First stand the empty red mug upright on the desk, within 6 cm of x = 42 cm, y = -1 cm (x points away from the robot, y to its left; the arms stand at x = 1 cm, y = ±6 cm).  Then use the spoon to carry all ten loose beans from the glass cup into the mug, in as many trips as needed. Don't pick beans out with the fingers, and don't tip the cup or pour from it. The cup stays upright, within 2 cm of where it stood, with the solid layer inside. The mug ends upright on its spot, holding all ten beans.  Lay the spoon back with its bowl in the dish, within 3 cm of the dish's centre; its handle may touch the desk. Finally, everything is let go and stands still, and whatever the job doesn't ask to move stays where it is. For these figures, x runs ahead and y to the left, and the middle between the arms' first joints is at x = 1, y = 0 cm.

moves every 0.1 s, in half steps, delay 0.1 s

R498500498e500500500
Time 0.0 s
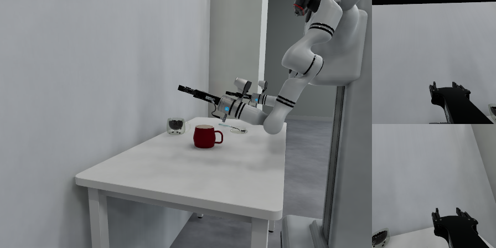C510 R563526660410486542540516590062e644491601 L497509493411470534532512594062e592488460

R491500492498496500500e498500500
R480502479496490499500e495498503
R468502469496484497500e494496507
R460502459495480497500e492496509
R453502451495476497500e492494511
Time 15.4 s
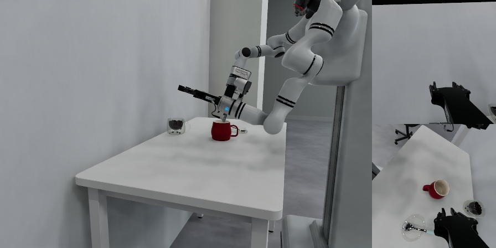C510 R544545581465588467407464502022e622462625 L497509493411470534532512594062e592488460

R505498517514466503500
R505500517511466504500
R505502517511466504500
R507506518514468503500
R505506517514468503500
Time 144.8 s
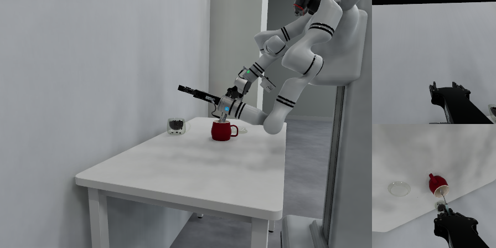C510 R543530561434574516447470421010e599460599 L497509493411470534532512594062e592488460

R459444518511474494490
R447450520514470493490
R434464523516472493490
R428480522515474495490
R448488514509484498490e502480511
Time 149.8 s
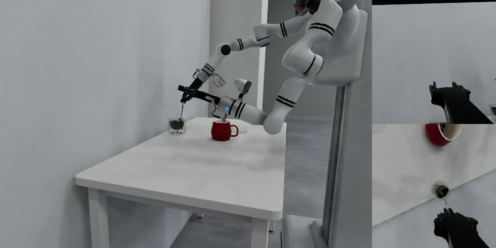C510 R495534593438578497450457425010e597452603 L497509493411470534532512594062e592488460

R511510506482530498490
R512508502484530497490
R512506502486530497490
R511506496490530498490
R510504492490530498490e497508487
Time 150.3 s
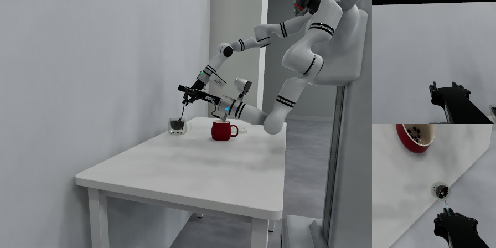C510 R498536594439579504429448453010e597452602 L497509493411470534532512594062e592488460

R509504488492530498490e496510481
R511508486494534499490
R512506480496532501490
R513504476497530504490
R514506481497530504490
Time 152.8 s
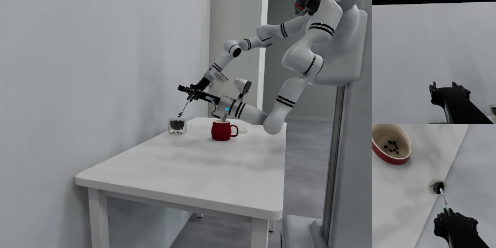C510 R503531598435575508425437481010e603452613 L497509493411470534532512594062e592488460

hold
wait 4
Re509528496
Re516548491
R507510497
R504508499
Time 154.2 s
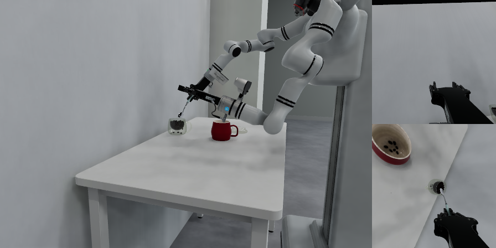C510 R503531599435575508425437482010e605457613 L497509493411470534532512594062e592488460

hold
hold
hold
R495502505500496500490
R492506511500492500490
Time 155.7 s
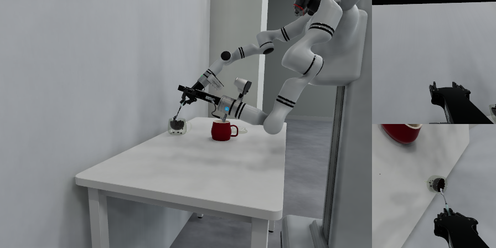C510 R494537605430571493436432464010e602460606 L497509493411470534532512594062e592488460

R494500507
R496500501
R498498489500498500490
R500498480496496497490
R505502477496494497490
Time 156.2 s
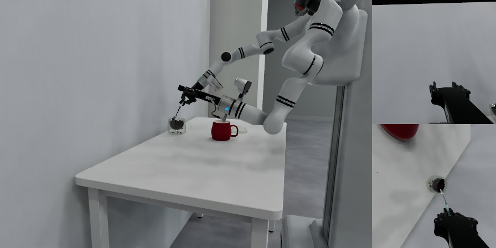C510 R493537603430571492436433463010e602460605 L497509493411470534532512594062e592488460

R505506478496498497490
R506510481
R506510483498498498490
R503508486
R504506493
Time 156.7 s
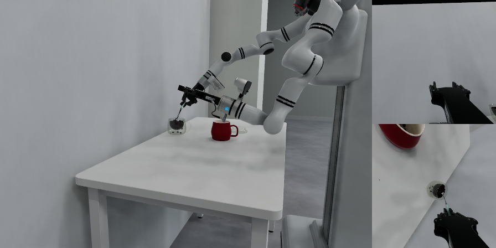C510 R495539599431572490436433463010e602461605 L497509493411470534532512594062e592488460

R501506494
R502506500
R502506502
R502506502
R502506500
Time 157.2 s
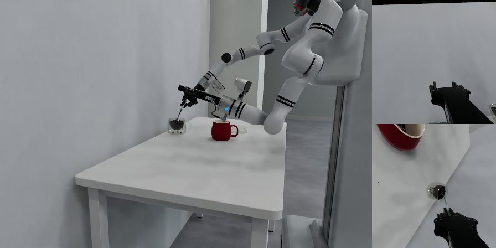C510 R495540598431572489436433464010e602461604 L497509493411470534532512594062e592488460

R502504498
R504504493500498498490
R504504491501496496490
R508506489497500495490
R508506489495502497490
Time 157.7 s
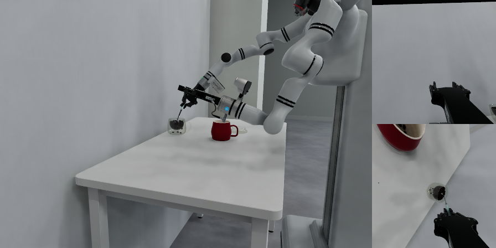C510 R495540596432572488435433464010e601461604 L497509493411470534532512594062e592488460

R511508498495502497490
R511510504492506498490
R511510506490508498490
R508510510490510498490
R508510510488512498490
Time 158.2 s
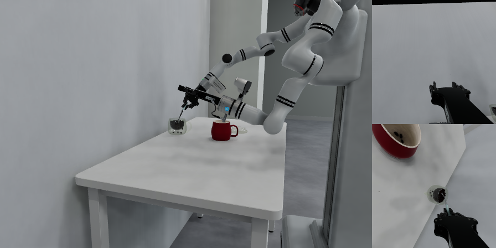C510 R496541595432572486433431472010e603462605 L497509493411470534532512594062e592488460

R508508510486512499490
R508508510486512497490
R507508508488514498490
R507506504487514495490
R509504504489512496490
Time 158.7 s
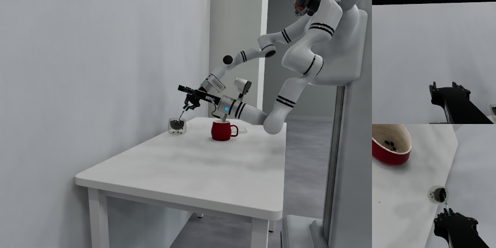C510 R498543597432572485429431490010e605464606 L497509493411470534532512594062e592488460

R511504506488516498490
R511504506490516498490
R513504507492518498490
R512500502492520500490
R514500501495518503490
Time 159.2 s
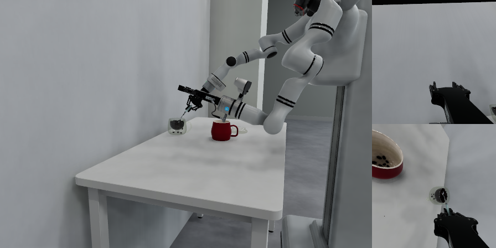C510 R502544596431572488427432511010e608465610 L497509493411470534532512594062e592488460

R513500505495520503490
R513500505495518503490
R513500505496518501490
R513498505496518501490
R511496504495516503490
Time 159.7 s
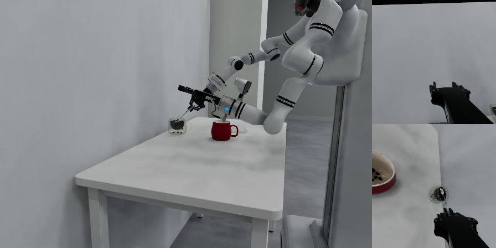C510 R504543596429570496432432528010e612468612 L497509493411470534532512594062e592488460

R514494511496512501490
R515494515498508500490
R511492517498506502490
R511494517
R511496517
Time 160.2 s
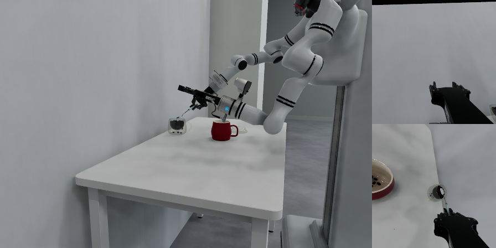C510 R508542598427569500436432536010e617471614 L497509493411470534532512594062e592488460

R511494517
R508494512
R506496509
R504498509
R503498507
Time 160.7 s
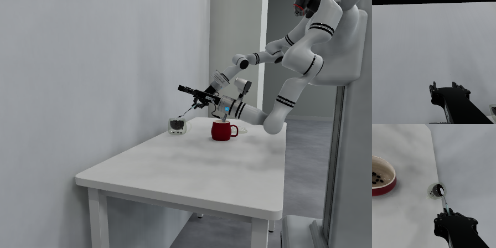C510 R509541600427569500436432536010e619471616 L497509493411470534532512594062e592488460

R501498504
hold
R499498504
R499498504
hold
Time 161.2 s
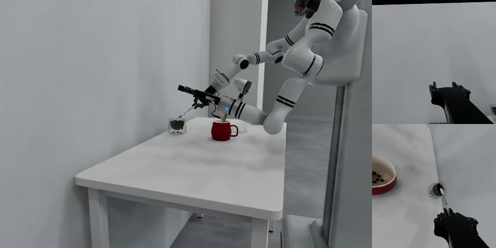C510 R510540601428569500436432536010e619470616 L497509493411470534532512594062e592488460

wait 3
R496498501502498498490
R491494504506494499490
R485490505513486499490
R482488507517482495490
R474482505521476496490
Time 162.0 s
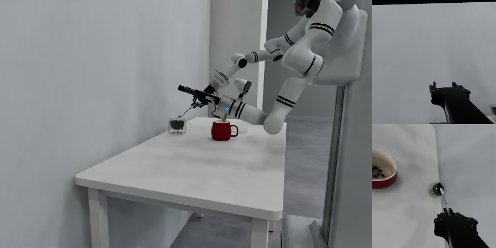C510 R508539602429571500431431525010e615466617 L497509493411470534532512594062e592488460

R471480504523472497490
R471478502523474497490
R472478498525474497490
R473482492525472499490
R475486493523472499490
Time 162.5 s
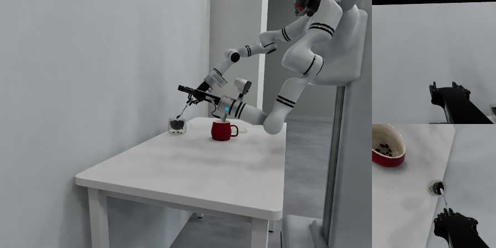C510 R501535602432573498427432489010e607458615 L497509493411470534532512594062e592488460

R477488493522472501490
R478488487524472501490
R479494492522476501490
R479498494518478502490
R479504502510486500490
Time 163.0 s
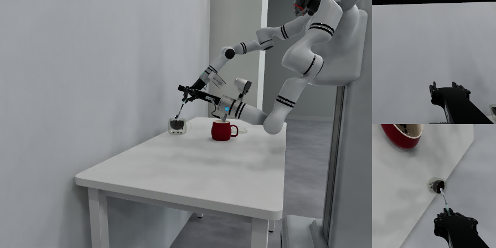C510 R496533602432573498433437460010e602455610 L497509493411470534532512594062e592488460

R478506506506492499490
R483508505502498500490
R487508503500500502490
R491506506501502504490
R494504507501504506490
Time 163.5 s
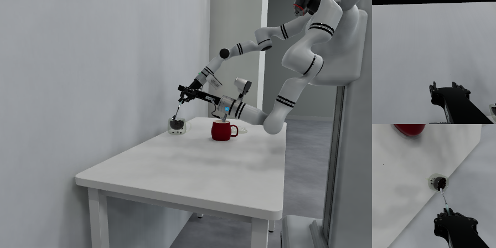C510 R491534605431572498436438454010e599456604 L497509493411470534532512594062e592488460

R500504502
R503504505
R504502501501498496490
R507504495
R509506486497498495490
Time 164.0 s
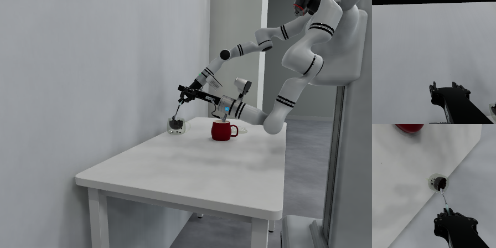C510 R492535605431572498436438454010e599457604 L497509493411470534532512594062e592488460

R512510484499496496490
R510510484
R509508477
R508504481
R509504486
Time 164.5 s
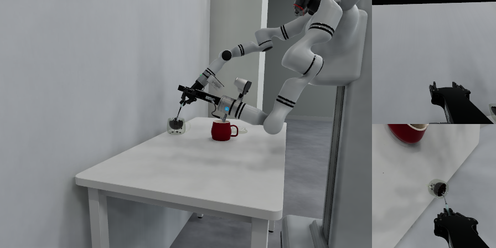C510 R494536600432574497436439455010e600457605 L497509493411470534532512594062e592488460

R505506495498498500490
R502508500496498501490
R502514509488502500490
R503518507485500501490
R505522505485504501490
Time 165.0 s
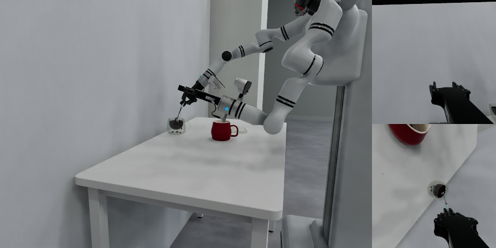C510 R494538600431572491437435457010e601459605 L497509493411470534532512594062e592488460

R507520497489504502490
R508514493494502501490
R506510493
R506508491
R506506489498498498490
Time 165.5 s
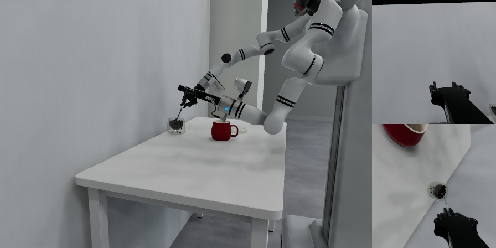C510 R494539599430570489437432462010e602461605 L497509493411470534532512594062e592488460

R508506489499496496490
R510508492
R511508494495500497490
R513510499495502497490
R511512504490508498490
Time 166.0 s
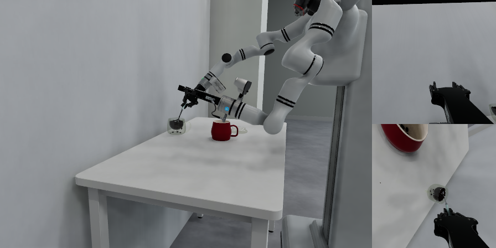C510 R496540597431571486436431465010e603462605 L497509493411470534532512594062e592488460

R509512504490508498490
R511512506488510498490
R509512504488510498490
R509512504488510498490
R509510504486512497490
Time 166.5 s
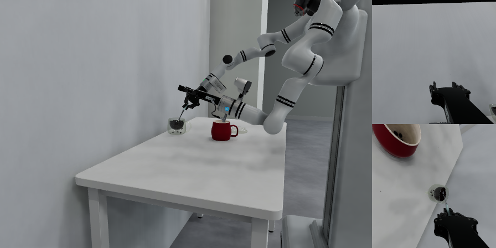C510 R498542599431570485433429478010e604463607 L497509493411470534532512594062e592488460

R509510504487514495490
R508508502487514495490
R507506504489512496490
R509506506489512496490
R509504504487514493490
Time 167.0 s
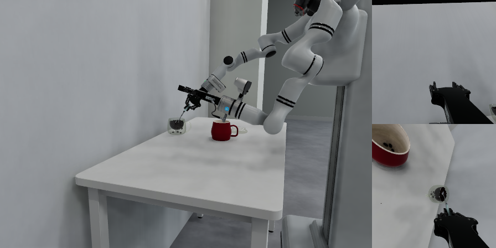C510 R499543599431571485429430497010e605464608 L497509493411470534532512594062e592488460

R509504504487516493490
R510502502489516496490
R512502500489516496490
R514500501490518498490
R514498501494520501490
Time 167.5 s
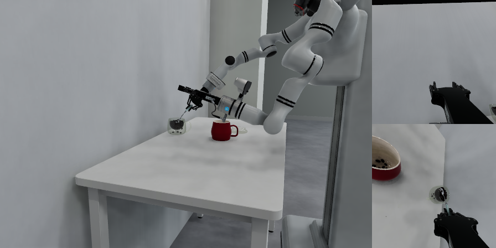C510 R502544599432572487427435520010e608463611 L497509493411470534532512594062e592488460

R516496501499518504490
R515492505503518507490
R514490509505512505490
R517494516505508503490
R513496515502508500490
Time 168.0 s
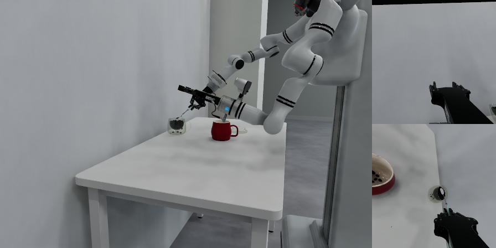C510 R506541599428569497434433533010e612463616 L497509493411470534532512594062e592488460

R512500513
R510496510
R510496512500502500490
R508498512
R506498509
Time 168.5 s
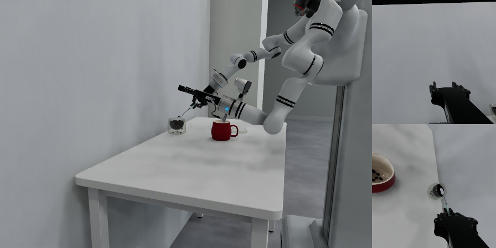C510 R508540601428570498434433534010e615464618 L497509493411470534532512594062e592488460

R505498507
R503500505
hold
hold
hold
